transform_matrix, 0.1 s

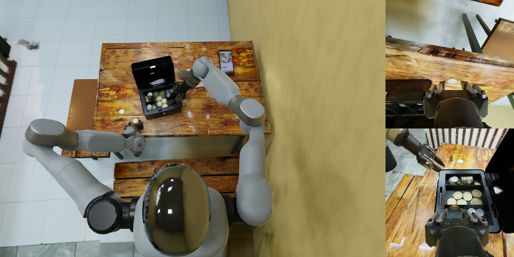R 596 62 59, -14 58 -80, 97 24 0, 35. L 501 260 11, 66 15 -74, -22 98 0, 43. Camera -41 -23 1238, 37 -2 -93, -3 -100 1
right matrix: -0.197 0.970 -0.144 0.596 0.778 0.244 0.579 0.062 0.597 0.002 -0.802 0.059; gripper: 0.035
left matrix: -0.721 -0.220 0.657 0.501 -0.161 0.975 0.150 0.260 -0.674 0.002 -0.739 0.011; gripper: 0.043

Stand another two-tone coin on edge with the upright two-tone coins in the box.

right matrix: -0.198 0.970 -0.143 0.599 0.779 0.244 0.577 0.053 0.595 0.003 -0.804 0.080; gripper: 0.034
left matrix: -0.724 -0.218 0.654 0.500 -0.161 0.976 0.147 0.259 -0.671 0.001 -0.742 0.008; gripper: 0.042
